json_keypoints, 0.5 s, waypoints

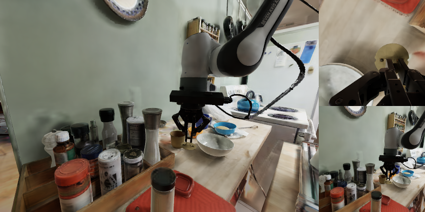R 372 329 86, 0 2 -100, 85 52 1, 14. Camera 132 689 293, 73 -65 -20, -66 -75 1
{"arm": {"points": [372.5, 326.4, 206.1, 357.7, 320.3, 85.9, 386.5, 338.0, 86.2]}}

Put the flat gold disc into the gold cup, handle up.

{"arm": {"points": [464.5, 285.3, 225.0, 457.2, 278.6, 105.0, 470.4, 293.7, 105.0]}}
